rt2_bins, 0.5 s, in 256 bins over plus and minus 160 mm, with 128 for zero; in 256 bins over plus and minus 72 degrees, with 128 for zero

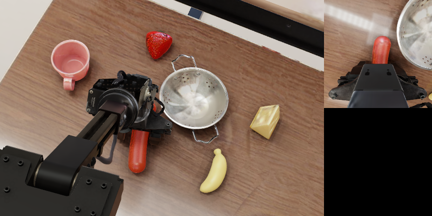R 279 38 14, -2 -1 -100, 24 -97 0, 40. Camera 60 -95 771, 33 14 -93, 39 -92 0

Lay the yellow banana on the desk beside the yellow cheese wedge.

0 124 115 160 128 130 126 67
